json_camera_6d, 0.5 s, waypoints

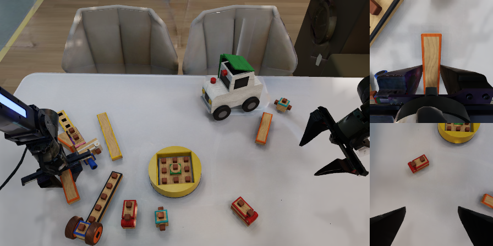R 285 78 623, -50 61 62, -14 -76 64, 77. L -324 164 761, 0 64 77, -88 37 -31, 31. Camera 702, 0 -64 -76
{"right": {"position": [0.285, 0.078, 0.623], "rotation": [-0.858, -0.230, -0.459, -0.136, -0.760, 0.635], "gripper": 0.077}, "left": {"position": [-0.324, 0.164, 0.761], "rotation": [0.483, 0.671, -0.563, -0.876, 0.372, -0.308], "gripper": 0.031}}

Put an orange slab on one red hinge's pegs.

{"right": {"position": [0.285, 0.078, 0.623], "rotation": [-0.860, -0.226, -0.458, -0.138, -0.761, 0.635], "gripper": 0.078}, "left": {"position": [-0.303, 0.126, 0.705], "rotation": [0.393, 0.708, -0.587, -0.919, 0.304, -0.250], "gripper": 0.000}}
